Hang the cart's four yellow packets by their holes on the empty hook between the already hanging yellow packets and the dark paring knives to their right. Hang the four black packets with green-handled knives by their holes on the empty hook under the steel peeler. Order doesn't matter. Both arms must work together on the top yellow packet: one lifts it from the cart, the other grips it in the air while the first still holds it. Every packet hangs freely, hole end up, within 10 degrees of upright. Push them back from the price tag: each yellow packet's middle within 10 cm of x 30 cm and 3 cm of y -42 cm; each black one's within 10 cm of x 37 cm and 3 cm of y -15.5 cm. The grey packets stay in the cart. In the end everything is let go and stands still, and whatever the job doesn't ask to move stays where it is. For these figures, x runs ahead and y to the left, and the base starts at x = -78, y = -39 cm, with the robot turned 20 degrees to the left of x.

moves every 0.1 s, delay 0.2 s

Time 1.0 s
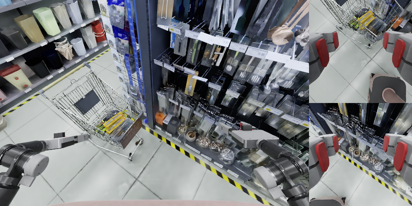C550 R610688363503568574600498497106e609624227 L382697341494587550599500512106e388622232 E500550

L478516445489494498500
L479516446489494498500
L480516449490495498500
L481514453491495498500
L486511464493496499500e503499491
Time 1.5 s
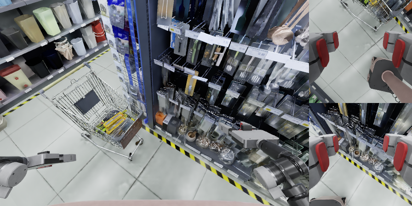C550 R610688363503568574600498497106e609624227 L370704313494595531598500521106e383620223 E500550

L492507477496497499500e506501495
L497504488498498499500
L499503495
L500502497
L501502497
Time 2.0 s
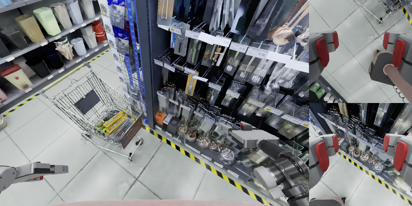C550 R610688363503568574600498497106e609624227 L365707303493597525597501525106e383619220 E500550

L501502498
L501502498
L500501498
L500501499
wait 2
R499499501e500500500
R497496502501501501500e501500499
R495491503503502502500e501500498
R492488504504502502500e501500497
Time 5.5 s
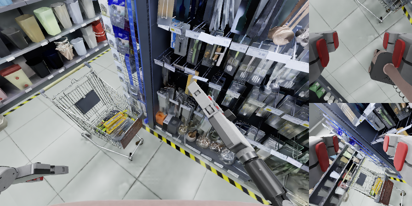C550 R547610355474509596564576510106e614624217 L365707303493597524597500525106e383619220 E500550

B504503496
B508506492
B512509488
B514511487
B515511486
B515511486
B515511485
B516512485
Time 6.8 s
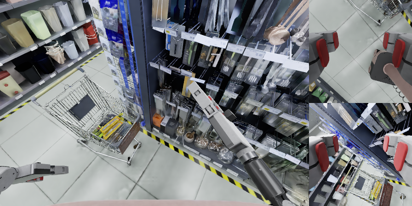C551 R544610354475509596564576510106e609623216 L362707304494597524597500524106e378619220 E500550

B515511486
B515511485
B515512485
B515512485
B515512486
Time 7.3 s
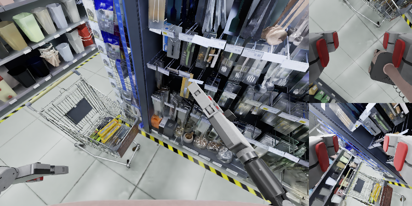C550 R542606352475509596564576510106e608619213 L360702302494597524597500524106e377614218 E500550

B515512486
B515512486
B515512485
B516511485
B516511485
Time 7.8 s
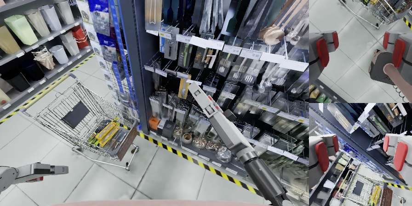C551 R541612354475509596564576510106e607625215 L359709302494597524597500524106e376621219 E500550

B516511485
B515512486
B515512486
B515512486
B515512485
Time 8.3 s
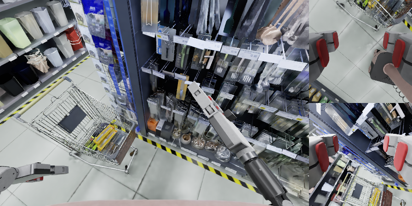C550 R543610351474509596564576510106e609623213 L361707299493597524597500525106e378619216 E500550

B515512485
B515512485
B515512486
B515511486
B515511486
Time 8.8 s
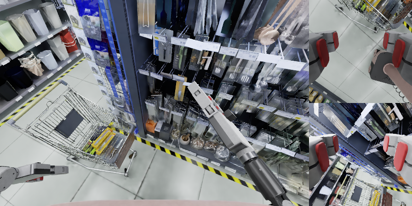C550 R547607355475509596564576510106e613621216 L365704305494597524597500524106e381616221 E500550

B515511485
B515512485
B515512485
B515512486
B515512486
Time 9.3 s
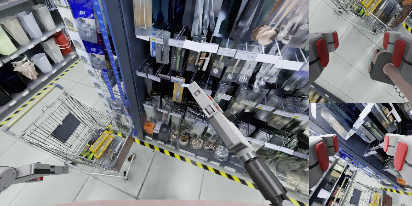C550 R542608356474509596564576510106e609621218 L360705303493597524597500525106e377617220 E500550

B515512486
B515512485
B515512485
B515512485
B515511485
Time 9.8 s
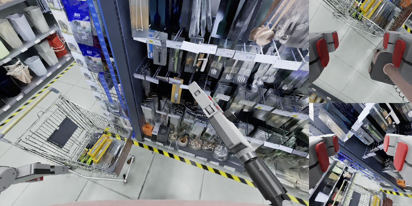C550 R542609354476509597564576509106e607623215 L360706304494597524597500523106e376618221 E500550

B515511485
B515511486
B515512486
B515512486
B515512485
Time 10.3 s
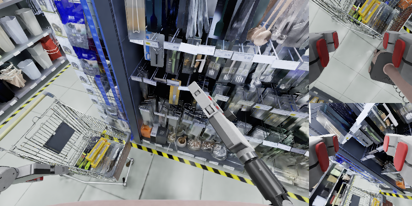C551 R546612352475509597564576509106e611625213 L363708302494597524597500523106e380621219 E500550

B515512485
B515512485
B515512485
B515512486
B515512486
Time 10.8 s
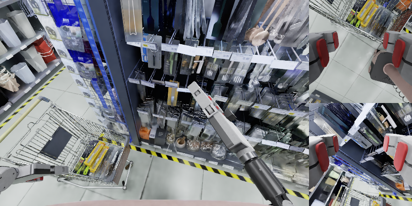C550 R540610356475509596564576510106e606624217 L358707305494597524597500524106e375619221 E500550

B515512486
B515512485
B515512485
B515511485
B515511485
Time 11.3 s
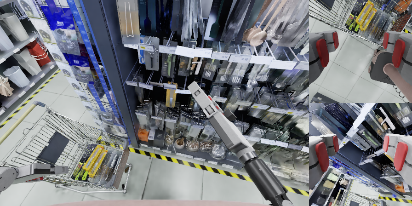C550 R545609352476509597564576509106e609622213 L362706303494597524597500523106e378618219 E500550

B515511486
B515512486
B515512486
B515512485
B515512485
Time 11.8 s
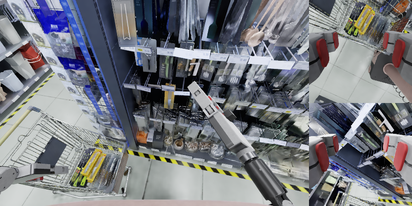C551 R546611352473509596564576511106e615625215 L365708297493597524597500526106e383620214 E500550

B515512485
B515512485
B515512486
B515512486
B515512486
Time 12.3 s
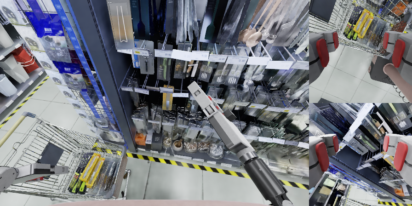C550 R543608354475509597564576509106e608622215 L361705304494597524597500523106e377617221 E500550

B515512486
B515512485
B515512485
B515512485
B514512486
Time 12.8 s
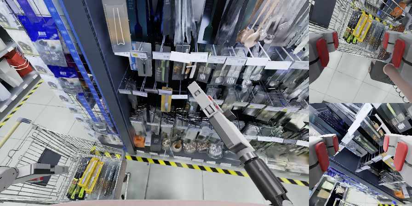C551 R545611353475509596564576510106e611624214 L363708301494597524597500524106e379620218 E500550

B514512486
B514512485
B515511485
B515511485
B515512485
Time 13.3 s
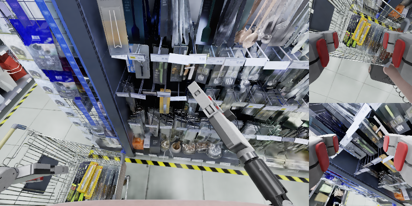C550 R544609355476509597564576509106e608623216 L361706306494597524597500523106e377618222 E500550

B515512486
B515512486
B515512486
B515512485
B515512485
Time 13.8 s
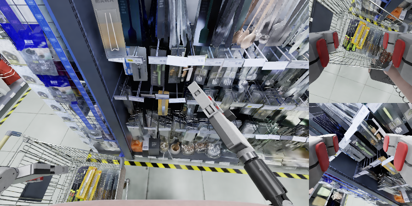C550 R543612354476509597564576509106e607626214 L360709304494597524597500523106e376621221 E500550

B515512485
B515512485
B515512486
B514512486
B514512486
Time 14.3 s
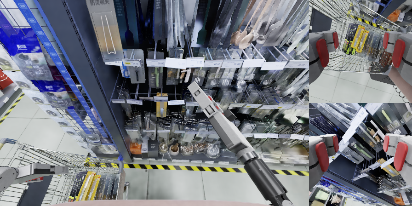C550 R544609356475509596564576510106e610622218 L362706305494597524597500524106e379618221 E500550

B514512485
B511509489
B507506493
hold
hold
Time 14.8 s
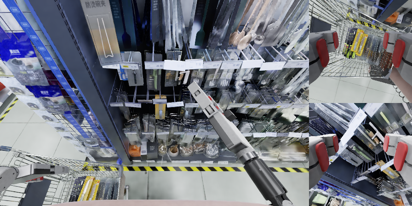C550 R541609355475509596564576510106e607623217 L359706304494597524597500524106e376618221 E500550

hold
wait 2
R500507500e499507500 L500507500e500507501
R500514500e499514500 L500514500e500514501
R500518500e499518500 L501518500e500518501
R500518500e500518500 L501518500e500518501
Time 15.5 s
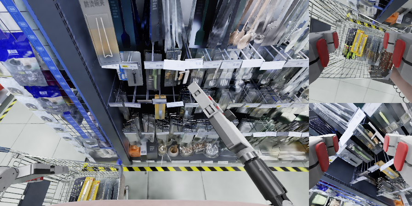C550 R546608353474509596564576510106e612621215 L364705301494597524597500525106e381617217 E500550

R500518500e500518500 L500518500e500518501
R500517500e500517500 L500518500e500517501
R501517500e500517500 L500518500e499517501
R500517500e500518500 L500517500e499517501
R500518500e500518500 L500517500e500518501
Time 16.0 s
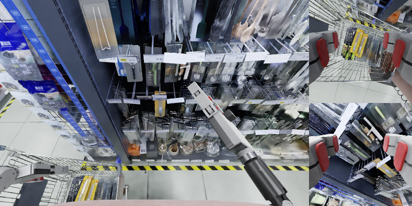C550 R540608354474509596564576510106e607621216 L358704301494597524597500525106e376616218 E500550

R500518500e500518500 L500518500e500518501
R500518500e500517500 L500518500e500518501
R500518500e500517500 L500518500e500517501
R500518500e500517500 L500518500e500517501
R500517500e500518500 L500517500e499518501
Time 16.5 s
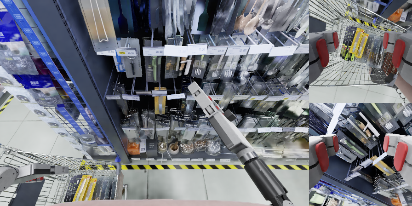C550 R542610353475509596564576510106e608623215 L361707302494597524597500524106e377619219 E500550

R500517500e500518500 L500517500e499518501
R500518500e500518500 L500518500e500518501
R500518500e500517500 L500518500e500517501
R501518500e500517500 L500518500e500517501
R501518500e500517500 L500517500e500517501
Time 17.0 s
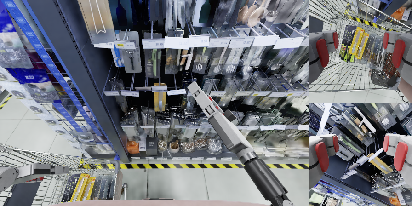C550 R547607353474509596564576510106e614621215 L366704300494597524597500525106e383616217 E500550

R500517500e499518501 L500517500e500518501
R500517500e499518501 L500518500e500518501
R500518500e500517500 L500518500e499517501
R500518500e500517500 L499517500e499517501
R500518500e500518501 L500518500e500517501
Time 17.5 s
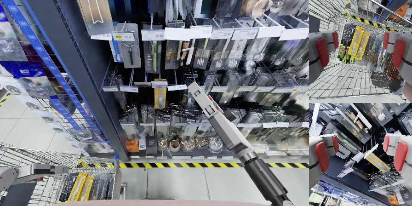C550 R543612353474509596564576510106e610625215 L361709301494597524597500525106e379621218 E500550

R500518500e500518501 L500518500e500518501
R500517500e499517500 L500518500e500517501
R500517500e499517500 L500518500e500517501
R500518500e499518500 L500517500e500517501
R500518500e500518500 L500517500e500518501
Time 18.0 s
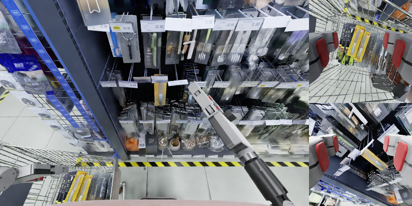C550 R544612355474509596564576510106e611625217 L363709302494597524597500525106e380621219 E500550

R501518500e500518501 L500518500e500517501
R500517500e500517501 L500518500e499517501
R500518500e499517500 L500518500e500517501
R500518500e499517500 L500517500e500518501
R500518500e499518501 L500517500e500518501
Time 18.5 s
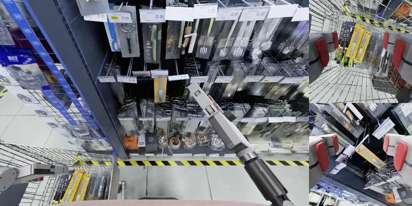C551 R544612351475509596564576510106e609625212 L362708300494597524597500524106e378621216 E500550

R500517500e500518501 L500518500e499517501
R500518500e500517500 L500518500e499517501
R500518500e500517500 L500518500e500517502
R500518500e500517500 L500517501e500518502
R500517501e499518500 L500517500e500518502
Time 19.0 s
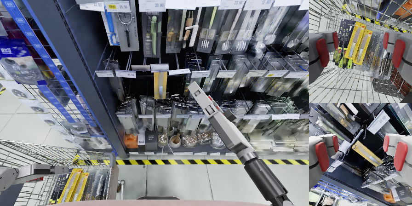C550 R539613349474509596564576510106e606627211 L358710297494597524597500525106e375622214 E500550

R500517500e499518501 L500518500e500517501
R500518500e500517500 L500518500e499517501
R500518500e500517500 L500518500e499517501
R501517500e500518500 L500517500e500518501
R500518500e500518500 L500517500e500518502
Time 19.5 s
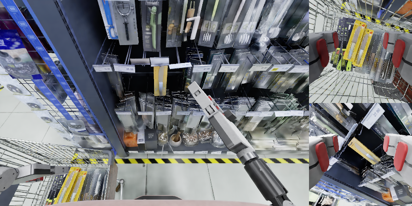C551 R544612352474509596564576510106e612626214 L363709299494597524597500525106e381621216 E500550

R500518500e500517501 L500518500e500517501
R500518500e500517500 L500518500e499517501
R500517500e499518500 L500518500e499517502
R500518500e500518500 L500518500e500518502
R500518500e500517500 L500517500e500518502
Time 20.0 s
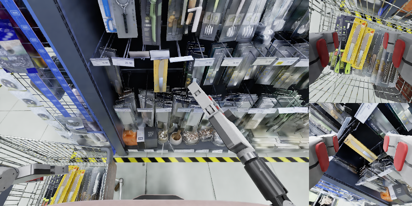C551 R542611347474509596564576510106e609624208 L361708294494597524597500525106e378620211 E500550

R500517500e500517500 L500517500e500517502
R501517500e500517501 L500518500e499517501
R500512500e500512500 L500512500e499511501
R500506500e499506500 L500506501e500506502
R501502500e499503501 L500502500e500503502
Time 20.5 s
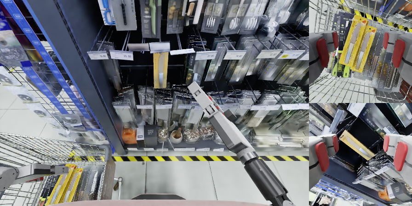C550 R546607353474509596564576511106e614620215 L365704299494597524597500525106e383616216 E500550

R500503500e499504501 L500502500e499504501
R500503500e498506501 L499503500e499505502
R500503500e498507502 L500503500e498506501
R500503500e499504501 L500504500e499504501
R500503500e499503501 L500503500e500503501
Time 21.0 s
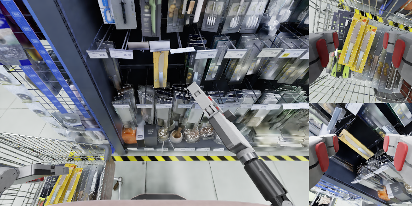C550 R546607353474509596564576511106e614620215 L365705299494597524597500526106e383616216 E500550

R500503500e499504501 L500502500e499504501
R500503500e499505501 L500502500e499504501
R500503500e498506501 L500503500e499505501
R500503500e499505501 L500504500e499504501
R501503500e499504501 L500503499e499503501
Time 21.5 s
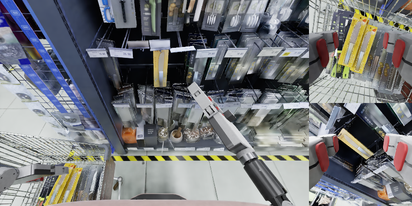C550 R545610353475509596564576510106e610623214 L363707301494597524597500524106e380618219 E500550

R500503500e499505501 L500503500e499504502
R499503500e499504501 L500503501e500504502
R500502500e499503501 L500502500e500503502
R500503500e499504501 L500503500e499504501
R500503500e499505501 L500503500e499504501
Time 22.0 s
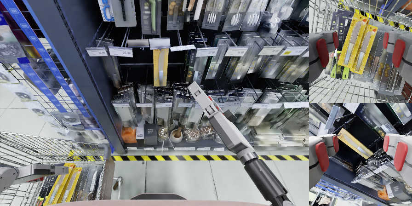C550 R545609353475509596564576510106e610623214 L363707302494597524597500524106e380618219 E500550

Re498505501 Le499504501
Re499503501 Le499502501
Re500501501 Le500500501
Re499501500 Le500500501
Re499501500 Le499500501
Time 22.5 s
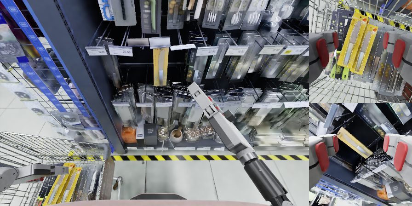C551 R545611354475509596564576510106e610624216 L363708303494597524597500524106e380619221 E500550

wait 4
R500501502500501501500 L499503498498501500460
R499501503500502502500 L498504497496502500460
R498502505500503505500 L496508494493505500474
R497503507499503508500e477501492 L494512492490508500477
R496504510499505510500e470500492 L492513491489509500513
R496506512499507512500 L492514491488509500500
R495506513499507512500 L492515490487509500500e489495534
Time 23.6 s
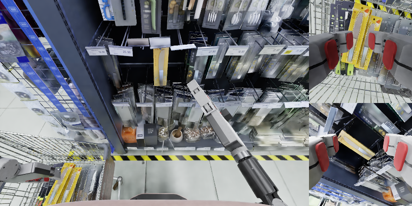C551 R544611357479507597556582507106e604624215 L361712300496599512599503515039e374618229 E500550

R494506513498506512500 L491514491487509500505
R493505512498506512500 L492521491489508500505
R494504512499506513500e475499508 L493528490490507500500
R495504511500505510500 L496527492494504500500
R497504509499505508500 L497524494497502501500
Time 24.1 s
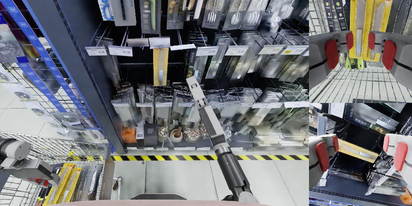C551 R541615364490506599533595498106e590624218 L356724292495599486600504496038e369615245 E500550

R498502506499503506500 L499517497
R498501504500502503500 L499511498500500500505
L499505499
hold
hold
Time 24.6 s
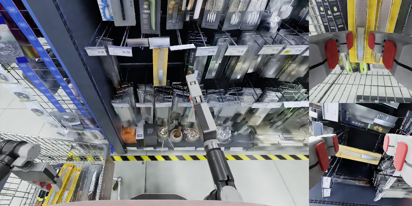C551 R539616367495506600524597496106e584624221 L355732291494599485600505495040e369614249 E500550

hold
L500500500500500500506
L500500500500500500505
hold
hold
